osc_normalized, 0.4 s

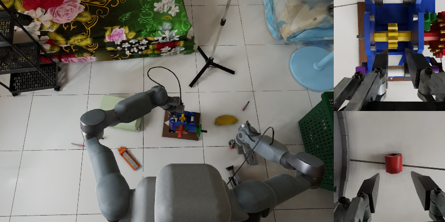R 322 -391 47, 0 0 -100, -19 98 0, 45. L 471 -24 209, -7 -39 -92, -99 13 2, 22. Camera 59 51 1515, 32 0 -95, 0 -100 0

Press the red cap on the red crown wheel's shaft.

[-0.004, 0.000, -0.092, 0.002, -0.001, -0.001, 0.12, 0.000, 0.000, 0.000, 0.000, 0.000, 0.000, 0.57]
